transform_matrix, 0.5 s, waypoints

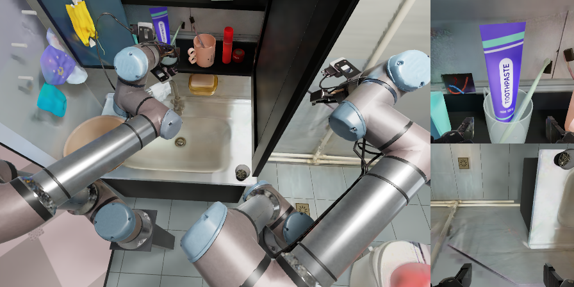R 375 -367 419, 45 2 -89, 2 100 3, 88. L 585 204 426, 85 -2 -52, -3 -100 -1, 88. Camera -97 -14 994, 46 0 -89, 5 -100 2
right matrix: -0.891 0.017 0.454 0.375 0.028 0.999 0.017 -0.367 -0.453 0.027 -0.891 0.419; gripper: 0.088
left matrix: 0.524 -0.035 0.851 0.585 -0.027 -0.999 -0.024 0.204 0.852 -0.010 -0.524 0.426; gripper: 0.088

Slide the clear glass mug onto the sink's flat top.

left matrix: 0.524 -0.034 0.851 0.643 -0.026 -0.999 -0.025 0.203 0.852 -0.009 -0.524 0.387
